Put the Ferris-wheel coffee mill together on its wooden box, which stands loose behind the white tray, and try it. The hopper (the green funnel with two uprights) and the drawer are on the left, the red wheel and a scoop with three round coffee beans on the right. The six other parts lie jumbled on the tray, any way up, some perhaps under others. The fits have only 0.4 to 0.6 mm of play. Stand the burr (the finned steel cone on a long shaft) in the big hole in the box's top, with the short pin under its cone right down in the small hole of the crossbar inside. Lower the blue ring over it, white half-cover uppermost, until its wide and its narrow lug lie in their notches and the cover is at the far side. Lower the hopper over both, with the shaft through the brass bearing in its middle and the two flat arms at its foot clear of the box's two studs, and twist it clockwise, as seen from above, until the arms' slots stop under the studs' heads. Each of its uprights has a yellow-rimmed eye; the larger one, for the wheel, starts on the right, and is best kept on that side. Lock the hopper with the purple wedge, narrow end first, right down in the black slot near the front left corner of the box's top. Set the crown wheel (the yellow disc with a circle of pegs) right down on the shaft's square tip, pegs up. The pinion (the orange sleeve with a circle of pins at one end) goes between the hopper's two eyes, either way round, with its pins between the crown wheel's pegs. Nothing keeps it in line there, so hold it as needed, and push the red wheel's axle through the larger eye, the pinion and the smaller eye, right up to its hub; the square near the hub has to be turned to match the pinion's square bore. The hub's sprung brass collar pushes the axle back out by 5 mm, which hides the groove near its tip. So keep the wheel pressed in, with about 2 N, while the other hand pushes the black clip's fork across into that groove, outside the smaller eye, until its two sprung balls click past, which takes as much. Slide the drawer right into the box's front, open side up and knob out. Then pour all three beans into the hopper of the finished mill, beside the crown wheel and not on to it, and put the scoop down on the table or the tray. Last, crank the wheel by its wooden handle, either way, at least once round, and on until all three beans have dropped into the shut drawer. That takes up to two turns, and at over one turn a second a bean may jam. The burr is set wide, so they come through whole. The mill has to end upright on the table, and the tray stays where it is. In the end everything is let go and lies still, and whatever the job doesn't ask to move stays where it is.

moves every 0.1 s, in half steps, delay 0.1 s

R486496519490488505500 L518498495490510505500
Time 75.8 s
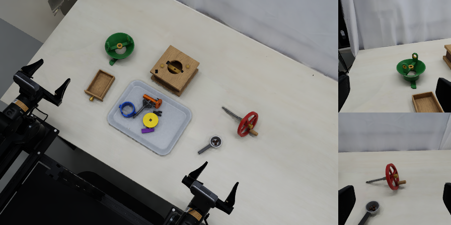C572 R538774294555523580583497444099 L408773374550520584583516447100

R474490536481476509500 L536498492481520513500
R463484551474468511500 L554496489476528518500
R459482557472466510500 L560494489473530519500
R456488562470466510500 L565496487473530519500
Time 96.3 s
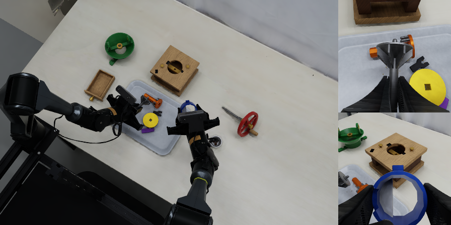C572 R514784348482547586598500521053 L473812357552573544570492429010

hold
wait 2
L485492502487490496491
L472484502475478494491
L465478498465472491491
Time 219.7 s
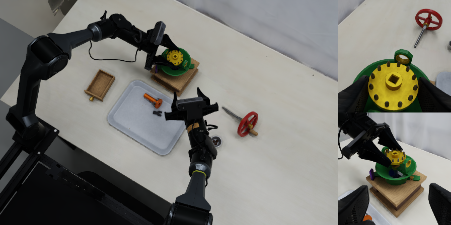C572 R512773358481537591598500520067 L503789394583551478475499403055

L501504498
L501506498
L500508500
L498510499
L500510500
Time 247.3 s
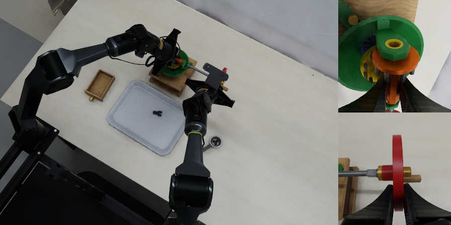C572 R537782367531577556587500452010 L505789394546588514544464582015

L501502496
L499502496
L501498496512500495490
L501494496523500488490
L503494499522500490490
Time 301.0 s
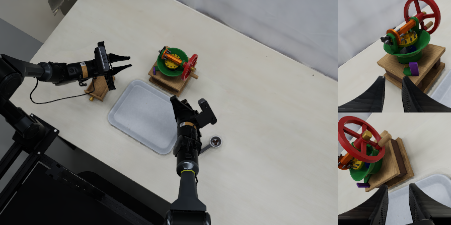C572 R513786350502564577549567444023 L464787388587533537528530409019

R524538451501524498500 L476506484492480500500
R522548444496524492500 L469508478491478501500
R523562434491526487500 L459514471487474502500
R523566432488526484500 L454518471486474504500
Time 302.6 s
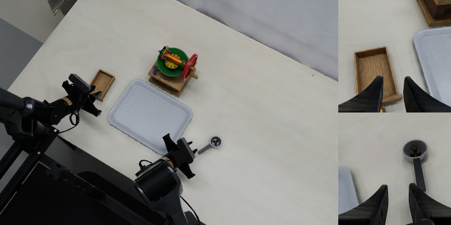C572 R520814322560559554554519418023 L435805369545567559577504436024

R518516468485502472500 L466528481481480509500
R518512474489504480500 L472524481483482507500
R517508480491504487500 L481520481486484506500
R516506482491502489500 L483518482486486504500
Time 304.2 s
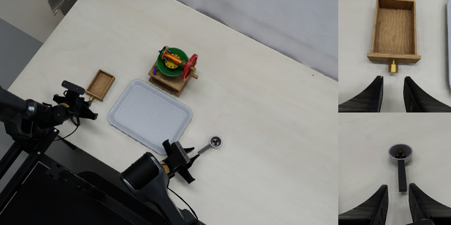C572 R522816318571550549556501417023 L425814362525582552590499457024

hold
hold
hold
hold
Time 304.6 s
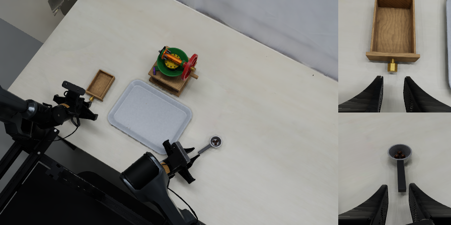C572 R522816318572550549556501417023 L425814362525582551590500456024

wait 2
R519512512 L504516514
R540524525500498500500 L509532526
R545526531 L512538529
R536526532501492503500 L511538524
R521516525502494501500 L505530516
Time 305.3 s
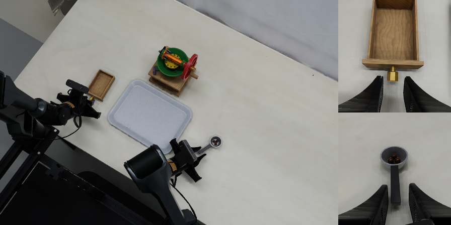C572 R528820320572551547555500416023 L427819366525582552590501456024

R514510521 L502524513
R505502516 L497514510
R502496515 L496506507
R497494516504496499500 L494500505
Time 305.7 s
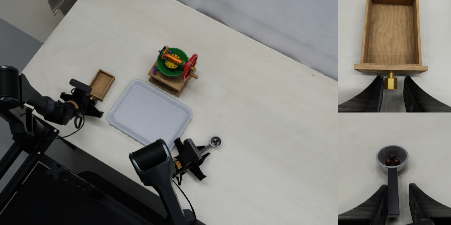C572 R531823321571552547555499417023 L428823367525583550589500455024

R498494514504496499500 L494500505
R498492514504496499482 L494498506503498499483
R496492513504496499482 L494498506503498499483
R496492511505498497493 L494498505502498501492
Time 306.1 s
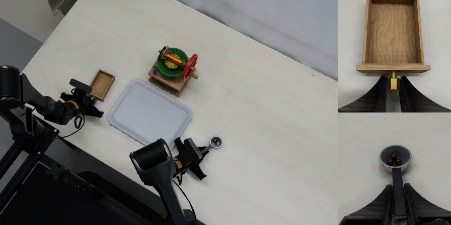C572 R531823322571552548556499417011 L428823367525583550590500456014

R498494508504498499495 L495498503502498501494
R498494506503500499495 L497498503502500501494
R499498504502500501495 L497498503500500500494
R497498503
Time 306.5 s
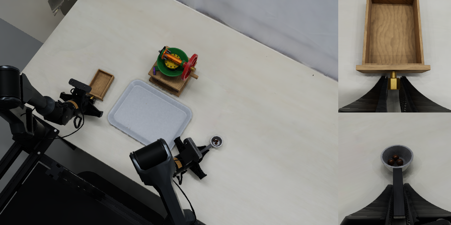C572 R531822322571551549557500418010 L428823368525583551590500456014

L501498498
L503498497
R498496499 L503496497
R497496501 L501494496
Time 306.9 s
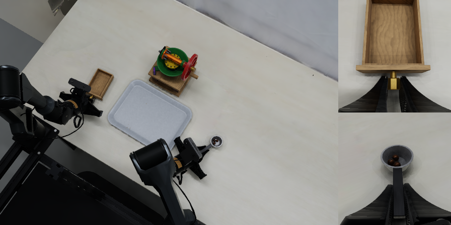C572 R531822323571551549557500418010 L427823368524582551590501456014

R498498499 L501494496
R499490497 L501484496
R499484497 L502474494
R499468496 L504462495
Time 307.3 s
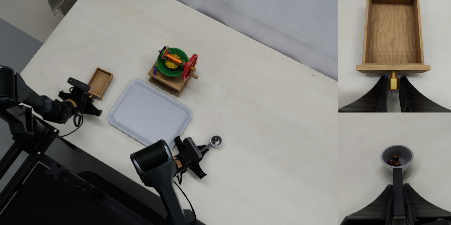C572 R531821323571551549557501418010 L427820368524582552590501456014

R502456494 L508454494
R500458494 L511460493
R501468490 L509470492
R502486488494500500490 L511482493
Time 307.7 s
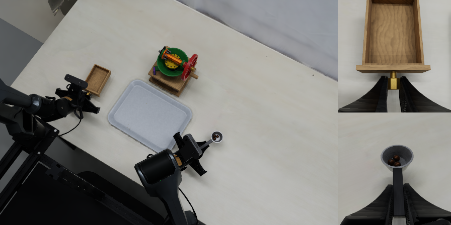C572 R531813324571549551557503418010 L426814368523582552590502457014

R501500490494500500490 L514490494
R499506489493500502490 L514494496
R499508489 L516494496
R499508489 L516494496
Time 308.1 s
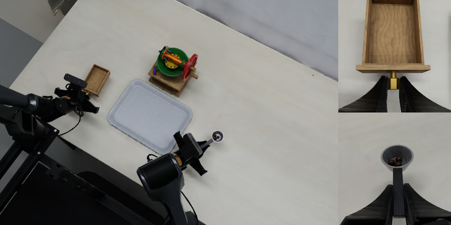C572 R531811324571549550557502418010 L426813368523583551590502457014

R499510491 L516494496
R500508494 L514496496
R502504494 L508498496
R501502496 L505500497
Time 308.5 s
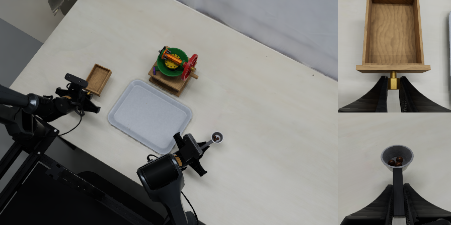C572 R531812323571551549557501418010 L427812368524582551590501457014

hold
hold
hold
hold
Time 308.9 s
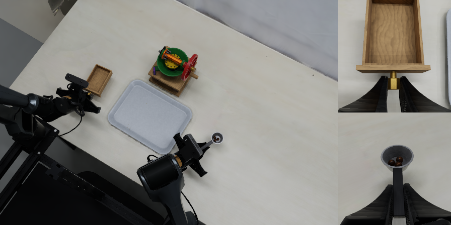C572 R531812323571551549557501418010 L428812368525583551590500456014

L520490498496500484490
L540480493491502468490
L554474487483504459490
L558474482477504459490
L560478477473506466490
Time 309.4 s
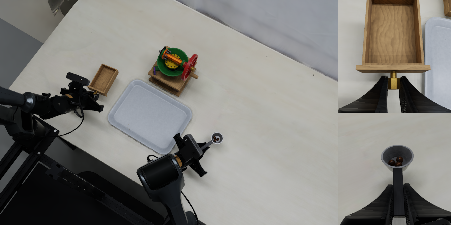C572 R531812323571551549557501418010 L435809366539580545588482456014

L567478475469506472490
L564480476472508481490
L559484478476510488490
L545496483481510500490
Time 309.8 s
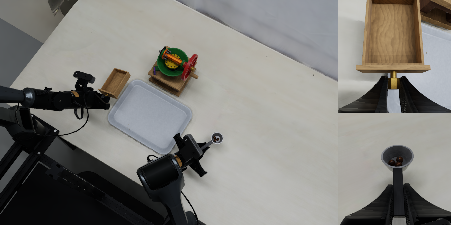C572 R531812323571551549557501418010 L446805362553579531582461457014

L537502488486508506490
L541510490489514509490
L530508492493510510490
L516504495498502512490
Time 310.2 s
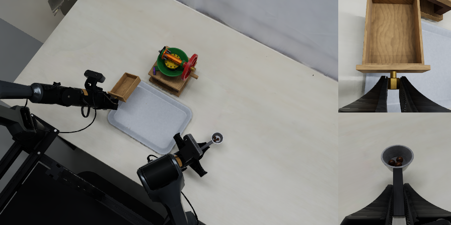C572 R531812323571551549557501418010 L453804360555581520579458455014

L519506493499502516490
L518506495500500519490
L539510489508506528490
L557514486517512533490
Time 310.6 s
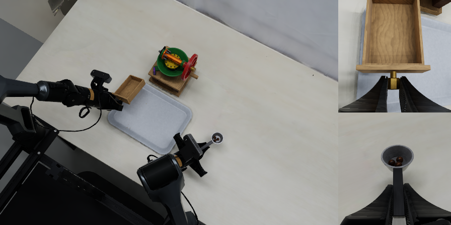C572 R531812323571551549557501418010 L456805358550585517580462453014

L544512493516508524490
L542514494523508520490
L538518493526506518490
L533516494522504515490
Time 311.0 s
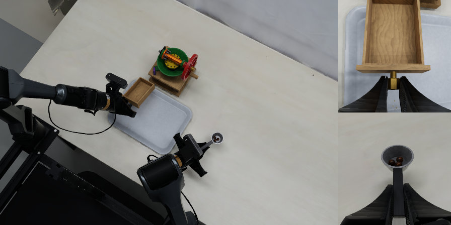C572 R531812323571551549557501418010 L465806356539589524581479445014

L530514497524504512490
L524514497522504509490
L523514499521504507490
L519512500520502504490
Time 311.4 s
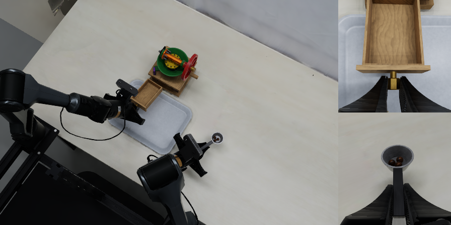C572 R531812323571551549557501418010 L470808355536587533580490440014

L515510500516502503490
L513508500514502502490
L515506500514502502490
L515506498514502502490
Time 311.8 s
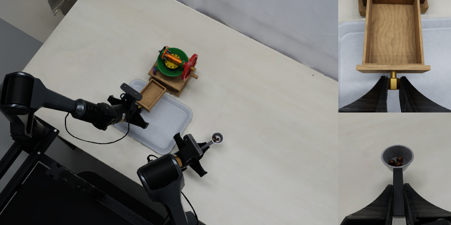C572 R531812323571551549557501418010 L473809354536585540579496438014

L513506500512500502490
L506506502508500502490
L501504504
L499504504
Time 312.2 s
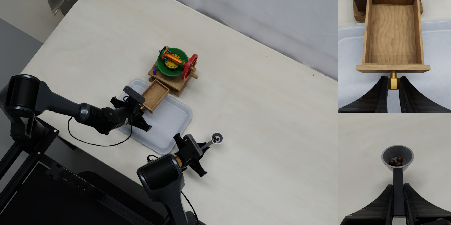C572 R531812323571551549557501418010 L476809354536583543578499437014

L497504503
L497506503
L497504503
hold
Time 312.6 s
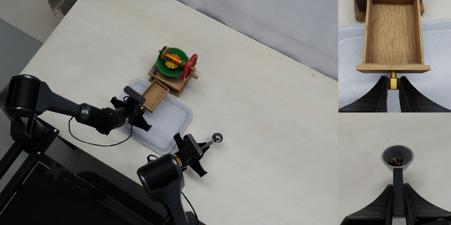C572 R531812323571551549557501418010 L475810354535583544578500437014

hold
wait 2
L502506501
L501512503
L504514501
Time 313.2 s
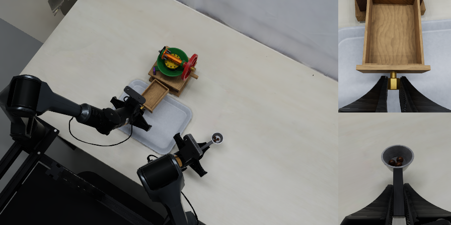C572 R531812323571551549557501418010 L475810354535582545578501437014

L504516501
L504518501
L506516500
L506518502
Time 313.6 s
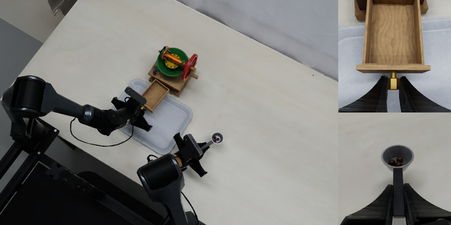C572 R531812323571551549557501418010 L476813355534582546578502438014

L506518502
L506516502
L505516504
L505516506494498500490
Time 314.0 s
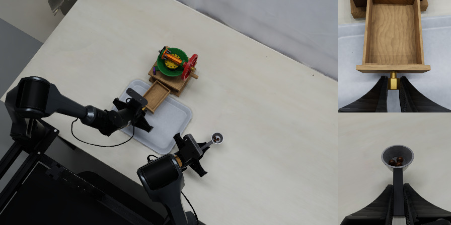C572 R531812323571551549557501418010 L476815355535582545578502437014

L505514506494498500490
L506512506492500500490
L506512506491500501490
L508510507491500501490
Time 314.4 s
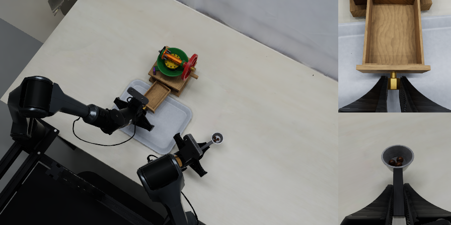C572 R531812323571551549557501418010 L477817356534583544578501438014

L508506509493500502490
L504504508
L502502507
L498504506496498499490
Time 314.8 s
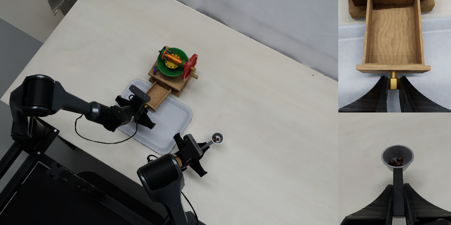C572 R531812323571551549557501418010 L478818358533584543578501438014

L496502505
L496502505
L496502507496496499490
L500502506496492499490
L504504508496490499490
L508504507498488499490
L511502505498486499490
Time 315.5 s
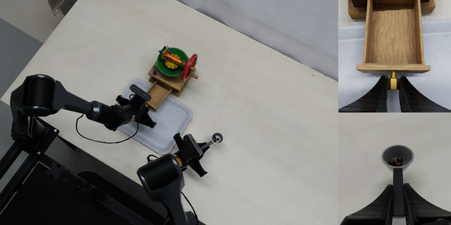C572 R531812323571551549557501418010 L479818358532584543579500439014

L511502505498486499490
L515502507501486498490
L514502509501488498490
L500500500500500500490
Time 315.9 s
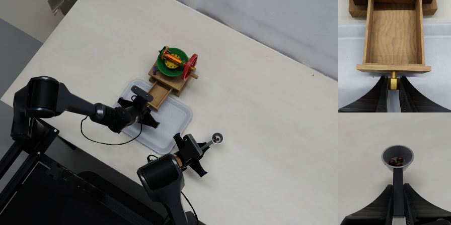C572 R531812323571551549557501418010 L480818358529584545583501444014

L500500500500500500490
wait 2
L495498503500504500490
L489496503497506501490
L485496500497508501490
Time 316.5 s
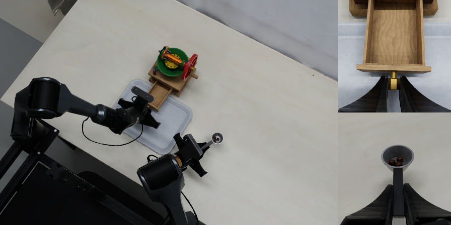C572 R531812323571551549557501418010 L480819358529584546584501445013

L484494497498510499490
L481492494496510499490
L487492494496508499490
L493492489497506497490
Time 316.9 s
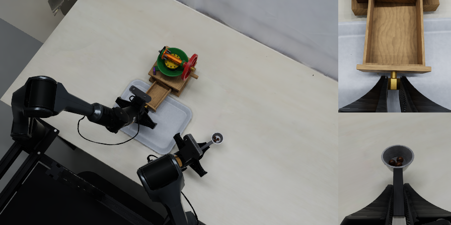C572 R531812323571551549557501418010 L477818358530584544581502441013

L496492486
L498492487
L501494490
L502496492
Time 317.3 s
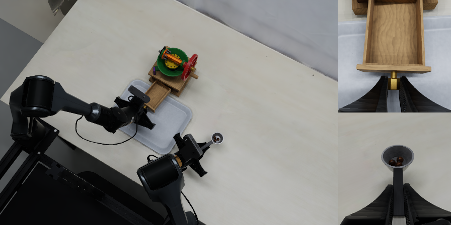C572 R531812323571551549557501418010 L477818357531584544580502440013

L503500497496500501490
L506502502491500503490
L506502506491500503490
L506504508491500501490
L504504508
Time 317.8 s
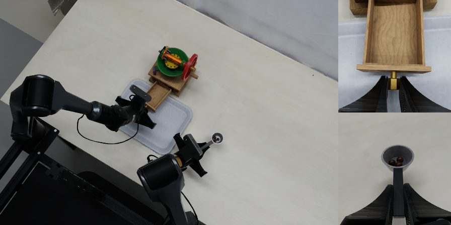C572 R531812323571551549557501418010 L477817357529586542580502440013

L505502506
L501502504496498499490
L498502506
L496502507
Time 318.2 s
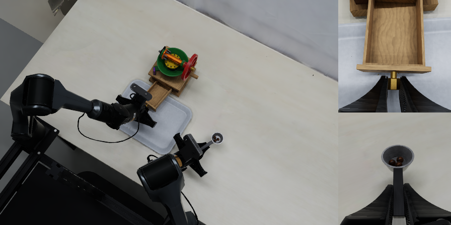C572 R531812323571551549557501418010 L478817358530586541580502440013

L493502508
L493502508498496499490
L494502506498494499490
L498502506498492499490
L502504507498490499490
L506504506498486499490
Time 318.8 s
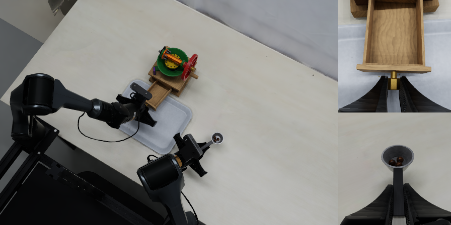C572 R531812323571551549557501418010 L478817359530586541580501440013

L509502505498484499490
L505502504498488499490
L505502504500488500490
L507502504501488498490
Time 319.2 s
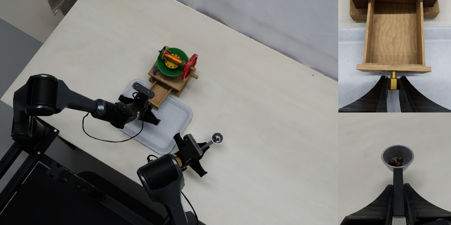C572 R531812323571551549557501418010 L480818360528586543583501444014

L507502504501488498490
L508502507501488498490
L510502509503490499490
L508500509503492499490
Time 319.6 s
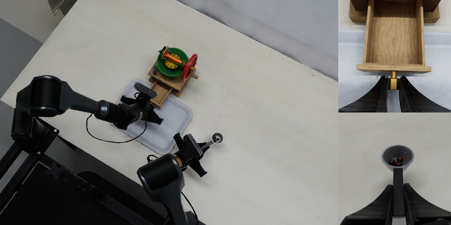C572 R531812323571551549557501418010 L482818360527585545585500448014

L506500508502494501490
L504500508500494500490
L502500507
hold
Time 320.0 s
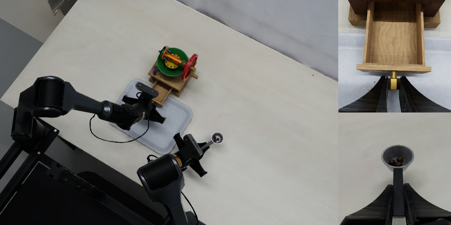C572 R531812323571551549557501418010 L484818361526585546587501450014

hold
hold
L502500507501498498509
L505500512
L507500513
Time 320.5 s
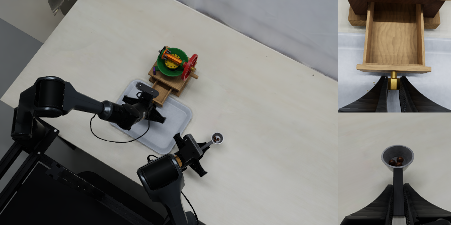C572 R531812323571551549557501418010 L484818362526585547587501451014

L508500515
L507500517
L507500517
L507500519
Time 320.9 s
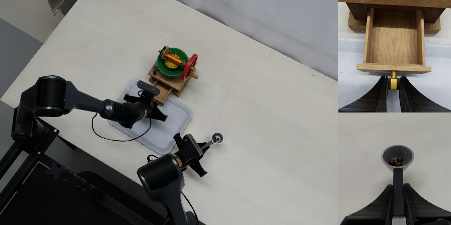C572 R531812323571551549557501418010 L485818363526584547587500451014

L509500519
L507500517
L507502517
L507502517
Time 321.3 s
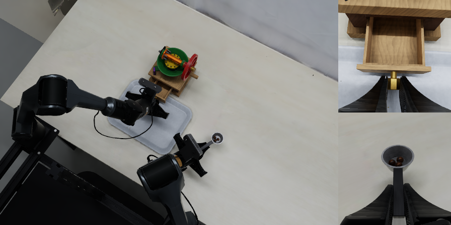C572 R531812323571551549557501418010 L486818366526584547587501451014

L507502517
L507500517
L509500519501498498500
L507502517
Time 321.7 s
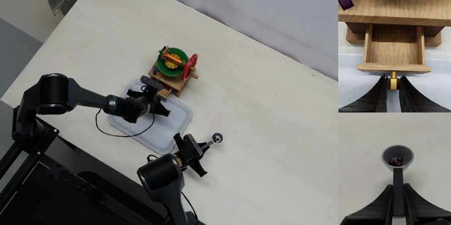C572 R531812323571551549557501418011 L488818368526584547587501451014

L507502517
L509500519
L509500519
L509500519
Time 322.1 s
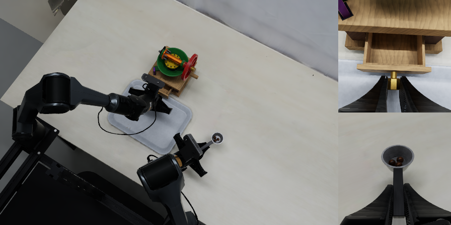C572 R531812323571551549557501418011 L489818370526584548588501452014

L507500517
L506500514
L507500517
L507500517
